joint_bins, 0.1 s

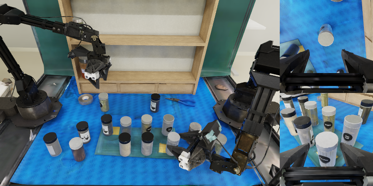R joints 62 33 24 -72 85 148, -199 -133 79, 64 73 -24, 75 -66 -1, 61. L joints 10 -9 26 0 73 -153, 54 168 163, 1 0 -100, 95 -30 1, 61. Camera -621 5 603, 81 -1 -59, 0 -100 2

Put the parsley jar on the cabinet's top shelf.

128 130 128 127 127 129 255 128 128 128 128 128 128 255
